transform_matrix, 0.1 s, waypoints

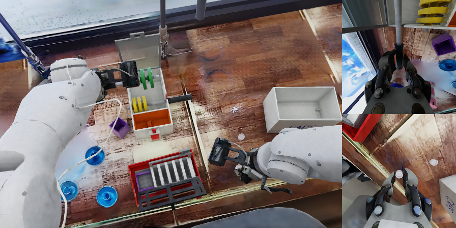R 327 -192 54, 15 21 -97, 82 -57 0, 19. L 621 146 133, 44 -12 -89, -89 1 -45, 17. Camera 188 38 898, 37 -8 -92, -21 -98 0
right matrix: 0.553 0.819 0.151 0.327 0.792 -0.573 0.210 -0.192 0.259 0.004 -0.966 0.054; gripper: 0.019
left matrix: -0.060 -0.894 0.443 0.621 -0.992 0.005 -0.124 0.146 0.108 -0.447 -0.888 0.133; gripper: 0.017

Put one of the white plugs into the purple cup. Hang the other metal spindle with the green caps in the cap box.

right matrix: 0.552 0.820 0.151 0.327 0.793 -0.572 0.210 -0.192 0.259 0.004 -0.966 0.053; gripper: 0.000
left matrix: -0.055 -0.908 0.416 0.628 -0.992 0.004 -0.122 0.146 0.109 -0.420 -0.901 0.129; gripper: 0.000
